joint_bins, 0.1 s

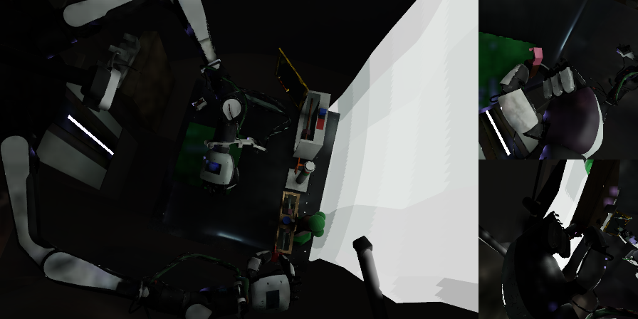R joints -16 -66 110 -64 28 46, 612 -237 192, 4 86 -51, -99 -4 -15, 15, tips 20 92 72, 20 52 75, 16 74 8, 35 72 0, 52 73 -14. L joints 20 -82 79 100 -36 0, 413 -50 56, -26 -11 -96, 10 -99 8, 22, tips 33 -93 68, 30 -43 69, 21 -72 11, 36 -69 -3, 50 -67 -14. Camera 531 -268 1162, -7 25 -97, 97 26 0

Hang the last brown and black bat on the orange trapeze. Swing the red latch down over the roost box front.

116 131 119 173 138 87 0 128 128 128 128 128 128 128 128 128 128 128 128 128 128 128 130 128 129 118 129 150 0 128 128 128 128 128 128 128 128 128 128 128 128 128 128 128
